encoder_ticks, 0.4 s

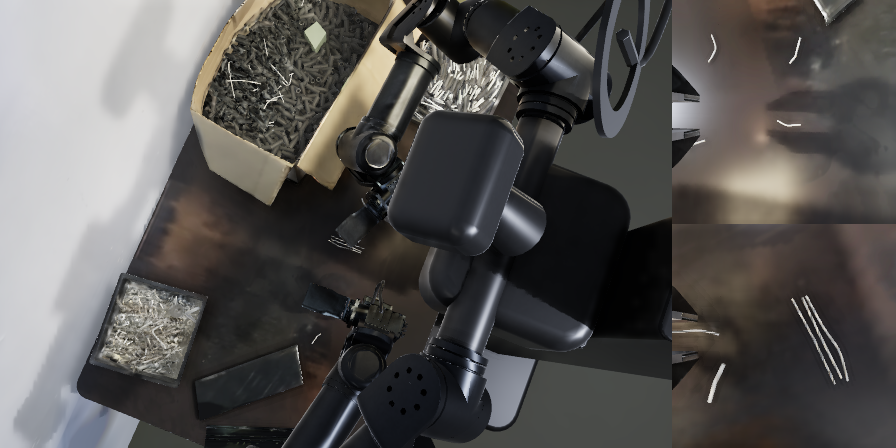R joints -34 -32 85 -112 -103 73 -67, 149 -79 31, 1 0 -100, 90 -44 1, 23. L joints -50 61 -122 -142 114 -11 73, 97 155 84, 1 0 -100, 2 -100 0, 21. Camera 151 194 1356, 6 -15 -99, -93 -38 0
1657,1683,3013,776,874,2879,1284,23,1477,2738,663,430,3344,1928,2880,21

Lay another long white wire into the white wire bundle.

1638,1681,3057,779,894,2839,1311,20,1477,2738,663,430,3344,1928,2880,22
